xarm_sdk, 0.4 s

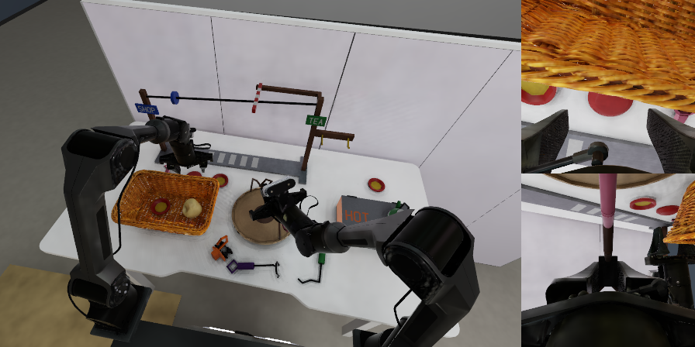R 325 10 150, 74 56 -37, -60 80 0, 18. L 421 282 67, 18 4 -98, -26 96 0, 76. Camera -95 -26 758, 62 8 -78, 17 -98 3
right.set_servo_cartesian([325.5, 10.0, 149.7, 179.9, 68.4, -143.3])
right.set_gripper_position(151)
left.set_servo_cartesian([420.7, 282.4, 66.6, -179.8, 10.5, -164.7])
left.set_gripper_position(644)

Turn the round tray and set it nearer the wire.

right.set_servo_cartesian([327.0, 11.4, 160.9, 179.6, 70.1, -143.5])
right.set_gripper_position(0)
left.set_servo_cartesian([421.3, 282.5, 69.1, -180.1, 10.1, -164.6])
left.set_gripper_position(647)
